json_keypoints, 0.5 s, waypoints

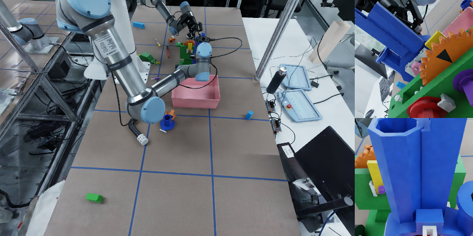R 512 -90 233, -1 71 -70, 100 -2 -3, 46. L 505 146 234, 37 -86 -34, -65 1 -76, 45. Camera 420 -1132 1012, -3 57 -82, 100 5 0
{"right": {"points": [512.1, -175.2, 317.5, 478.7, -88.9, 234.4, 544.3, -90.5, 232.3]}, "left": {"points": [459.8, 249.6, 274.9, 483.6, 146.6, 209.5, 525.9, 145.6, 258.4]}}

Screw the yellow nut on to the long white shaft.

{"right": {"points": [513.0, -180.8, 323.6, 479.9, -94.5, 240.3, 545.3, -96.2, 238.3]}, "left": {"points": [460.1, 249.7, 274.9, 483.4, 146.6, 209.3, 526.2, 145.6, 258.6]}}
